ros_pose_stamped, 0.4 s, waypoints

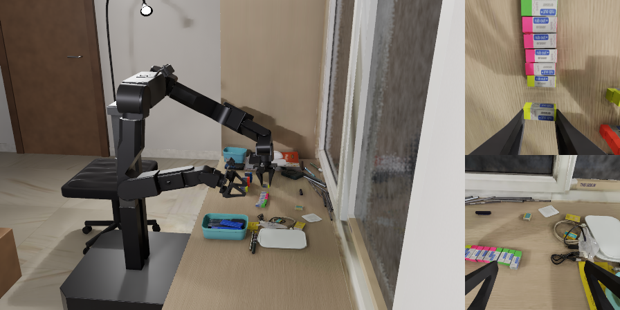R 446 -236 105, 94 -1 -34, 0 -100 3, 99. L 534 -28 39, 7 -17 -98, -99 14 -9, 33. Camera 545 -1772 813, -9 94 -34, 100 9 0
right_pose: {position: {x: 0.4456, y: -0.2363, z: 0.1052}, orientation: {x: 0.818, y: 0.010, z: 0.575, w: 0.013}}
right_gripper: {position: 0.0989}
left_pose: {position: {x: 0.5343, y: -0.0275, z: 0.0390}, orientation: {x: 0.650, y: -0.755, z: 0.086, w: 0.029}}
left_gripper: {position: 0.0333}

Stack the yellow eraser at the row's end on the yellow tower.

left_pose: {position: {x: 0.4919, y: -0.0252, z: 0.0637}, orientation: {x: 0.644, y: -0.759, z: 0.097, w: 0.030}}
left_gripper: {position: 0.0233}
